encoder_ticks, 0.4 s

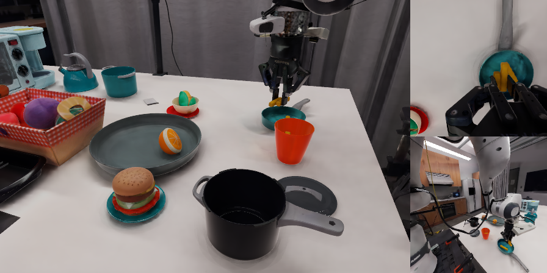R joints -43 29 19 -131 -22 157 -75, 486 -189 64, 0 -1 -100, -94 34 0, 24. Camera 387 499 339, 37 -78 -50, -91 -41 -2
1563,2374,2266,559,1799,3832,1193,24

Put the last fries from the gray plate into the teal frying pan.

1569,2389,2262,574,1794,3832,1197,0
